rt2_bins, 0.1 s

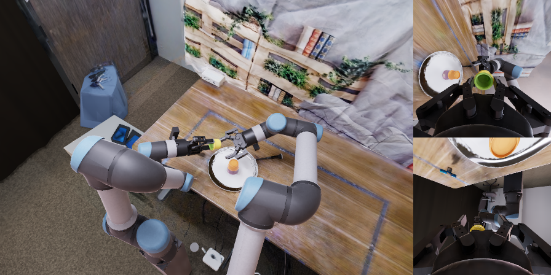R 478 235 210, -75 59 -31, -59 -80 -10, 80. L 429 285 268, 75 -61 -26, 13 -25 96, 49. Camera -93 -58 1262, 46 31 -83, 56 -83 0

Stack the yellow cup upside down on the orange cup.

0 127 130 132 135 137 128 16 128 128 128 128 128 128 133
